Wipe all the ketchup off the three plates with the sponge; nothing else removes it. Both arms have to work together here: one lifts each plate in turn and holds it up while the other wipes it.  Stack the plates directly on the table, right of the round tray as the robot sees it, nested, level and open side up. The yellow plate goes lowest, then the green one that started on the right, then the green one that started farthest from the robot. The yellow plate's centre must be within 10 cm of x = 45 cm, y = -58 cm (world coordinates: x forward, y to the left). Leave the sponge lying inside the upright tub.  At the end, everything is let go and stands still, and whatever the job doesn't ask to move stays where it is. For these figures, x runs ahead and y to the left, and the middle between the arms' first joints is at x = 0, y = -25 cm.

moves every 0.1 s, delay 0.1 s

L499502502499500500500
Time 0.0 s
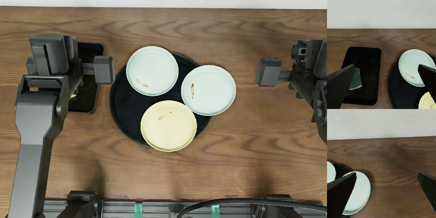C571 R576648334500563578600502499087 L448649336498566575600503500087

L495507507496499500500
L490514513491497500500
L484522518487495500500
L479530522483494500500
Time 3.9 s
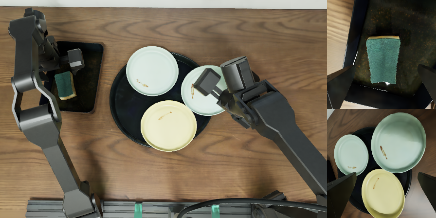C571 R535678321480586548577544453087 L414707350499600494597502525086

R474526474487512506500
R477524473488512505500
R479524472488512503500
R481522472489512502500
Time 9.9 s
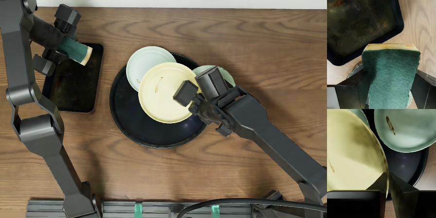C571 R523687317470588537579544458002 L436671354527594520545469584039

R501494506502496501499 L504493501501495496490
R500497502 L501497500
R499499501
hold
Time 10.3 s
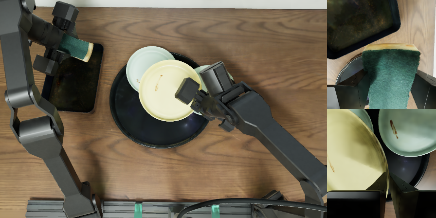C571 R523685318468587537581545463002 L437669355529593523537467587039

hold
hold
L508500500
L529501499497501499490
L555503496495502497490
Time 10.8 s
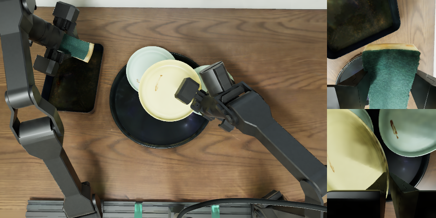C571 R523685318468587537581545463002 L439669355529593523538467586039

L577504490493502496490
L589507481492503497490
L591507471491503498490
L585507463491503499490
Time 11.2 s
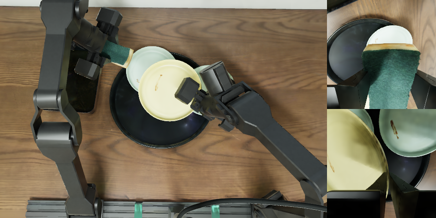C571 R523685318468587538581546463002 L470670349533593512540474588039

L572506461492503499490
L555505466494502499490
L533504477496501500490
L513501491
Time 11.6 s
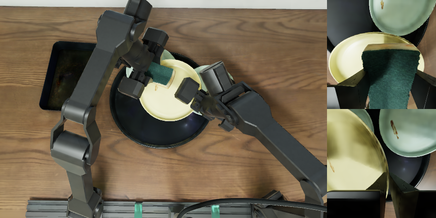C571 R523685318468587538581546463002 L497672335534594502543483589039

L502500498
hold
hold
hold
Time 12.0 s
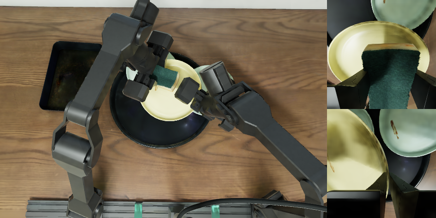C571 R523685318468587538581546463002 L498673333534594501543483589039

hold
L502505503
L505510505498500499490
L506509504
L504511504
L503512504
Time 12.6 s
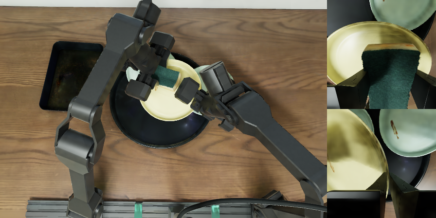C571 R523685318468587538581546463002 L500676335535594500543484589039

L503515504499500500490
L503515504
L502511503
L501507501
